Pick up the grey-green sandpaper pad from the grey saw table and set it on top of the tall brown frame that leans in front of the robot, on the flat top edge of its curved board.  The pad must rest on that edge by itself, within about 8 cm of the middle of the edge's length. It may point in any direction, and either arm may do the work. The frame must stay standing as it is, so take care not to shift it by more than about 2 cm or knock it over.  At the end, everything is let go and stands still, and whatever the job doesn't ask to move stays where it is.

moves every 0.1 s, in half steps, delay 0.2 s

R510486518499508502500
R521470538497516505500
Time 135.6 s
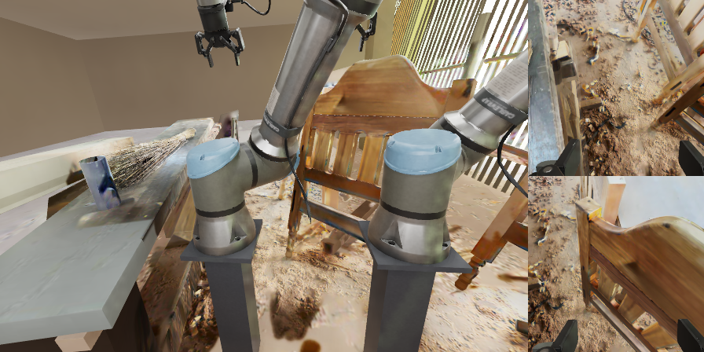C520 R564474452505586551599501488088 L468476465505587549599503485088

R542462578491536511500
R556464604487550516500
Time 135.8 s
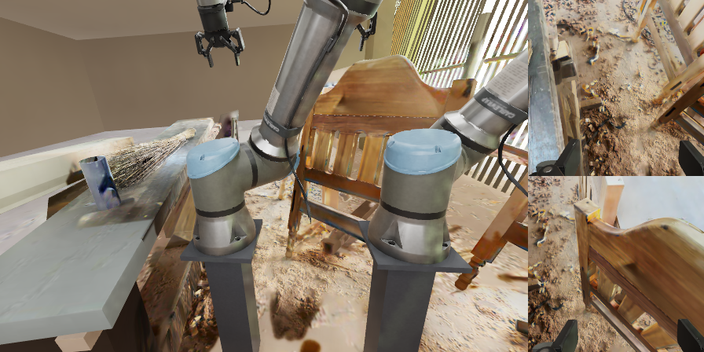C520 R566473454506586550599502485088 L468476465505587549599503485088

R563476615485562519500
R560484609485564519500
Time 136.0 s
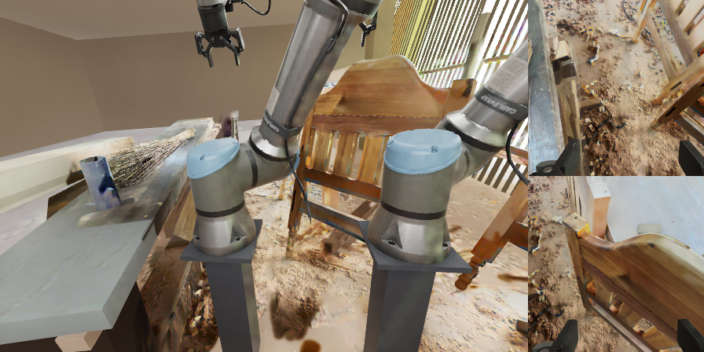C520 R570469461509588547596505473088 L468476465505587549599503485088

R556492601485566519500
R553494599485566519500
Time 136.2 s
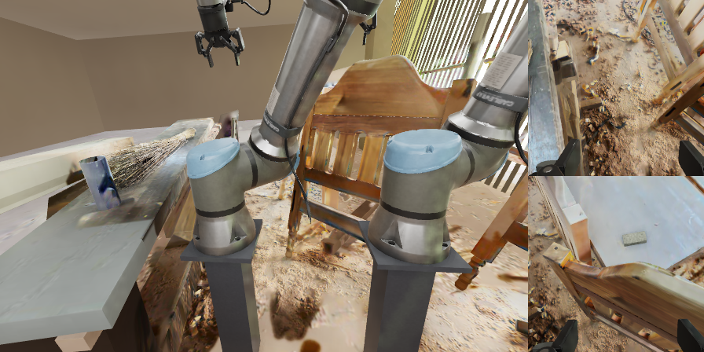C520 R575467472512591540588508454088 L468476465505587549599503485088

R550498595485566519500
R551502593484566521500
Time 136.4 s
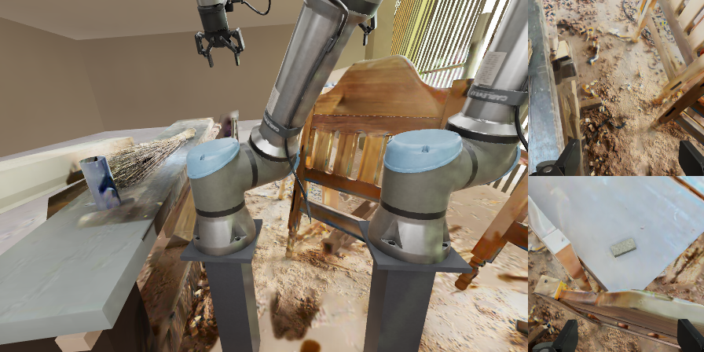C520 R581466481515593533576511436088 L468476465505587549599503485088

R551512593484566521500
R551520593485566519500
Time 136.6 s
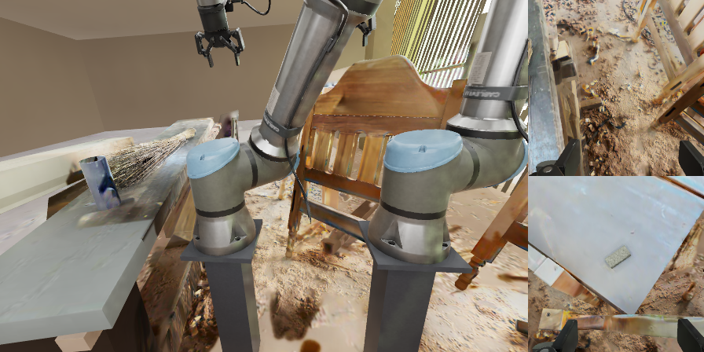C520 R584466488515595527564512424088 L468476465505587549599503485088

R548544591484566518500
R547562588484566518500
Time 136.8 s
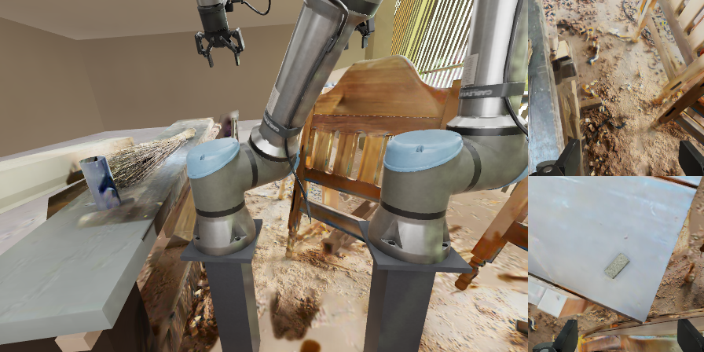C520 R590467498513598517541511409088 L468476465505587549599503485088

R536600569485562519500
R528624552486560517500
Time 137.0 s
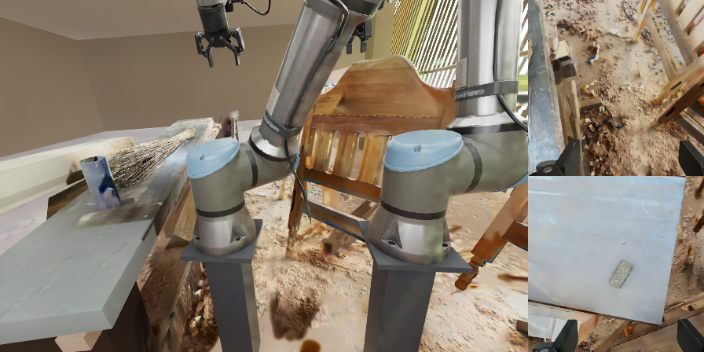C520 R595471507510599510520507402088 L468476465505587549599503485088

R512644522491540513500
R503644507493522507500
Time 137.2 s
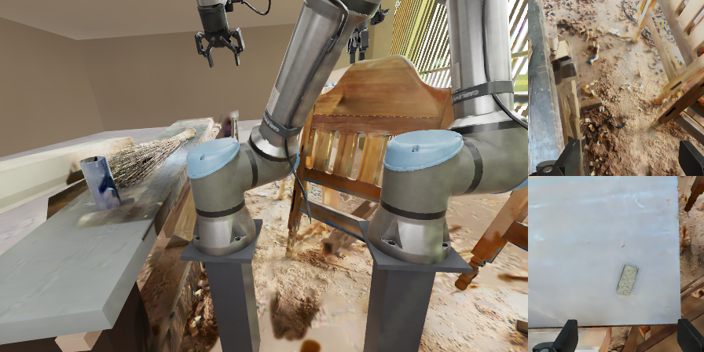C520 R597477512507600505504504400088 L468476465505587549599503485088

R493624488499506502500
R493600486
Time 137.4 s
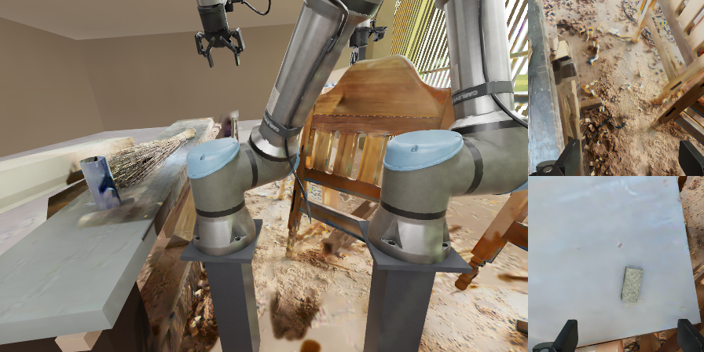C520 R599494515502600500487500401088 L468476465505587549599503485088

R491570485
R493550488
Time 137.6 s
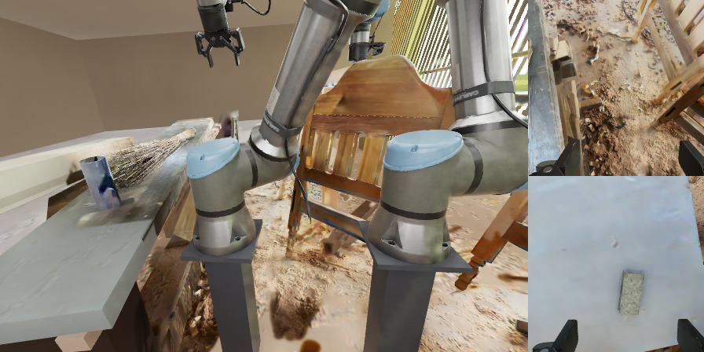C520 R598506514501600499485499401088 L468476465505587549599503485088

R496522495
R498506499
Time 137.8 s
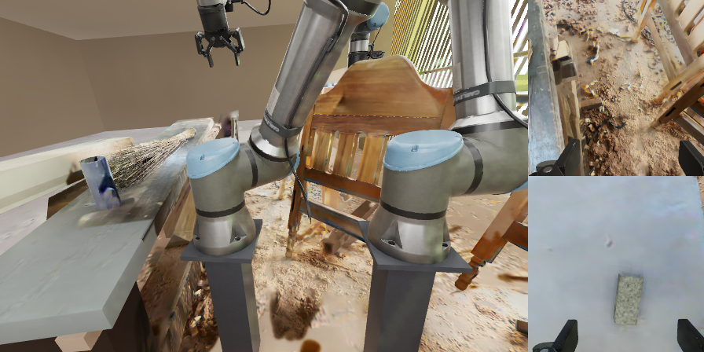C520 R598512513501600499485499401088 L468476465505587549599503485088

hold
hold
